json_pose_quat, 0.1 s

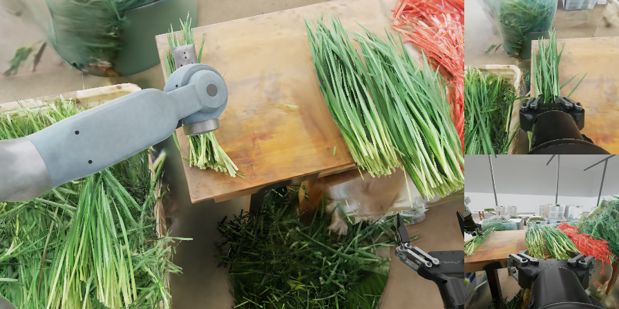R 424 -209 116, 96 15 -23, 15 -99 0, 104. L 650 253 24, 47 17 -87, 34 -94 0, 22. Camera 171 106 820, 42 5 -91, 12 -99 0
{"right": {"position": [0.424, -0.209, 0.116], "rotation": [0.048, -0.783, -0.060, -0.617], "gripper": 0.104}, "left": {"position": [0.650, 0.253, 0.024], "rotation": [0.045, -0.952, -0.165, -0.252], "gripper": 0.022}}

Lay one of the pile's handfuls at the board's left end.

{"left": {"position": [0.653, 0.251, 0.025], "rotation": [0.043, -0.952, -0.164, -0.255], "gripper": 0.000}}
